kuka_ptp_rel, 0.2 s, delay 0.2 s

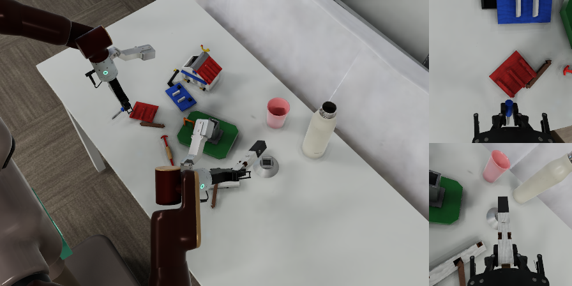R joints 37 31 -52 -108 51 68 -45, 524 -131 113, 78 -3 -62, 39 -74 54, 24. L joints -110 57 132 -96 -146 45 31, 412 270 53, 6 -19 -98, -7 -98 19, 12. Camera 154 -519 1218, 30 39 -87, 80 -60 0

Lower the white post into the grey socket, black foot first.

R: PTP_REL {A1 12.04, A2 1.55, A3 -11.28, A4 0.23, A5 2.07, A6 -0.16, A7 5.49}
R: GRIP(0.0)
L: PTP_REL {A1 26.12, A2 2.26, A3 -30.58, A4 -3.33, A5 0.10, A6 -4.71, A7 10.38}
L: GRIP(0.0)
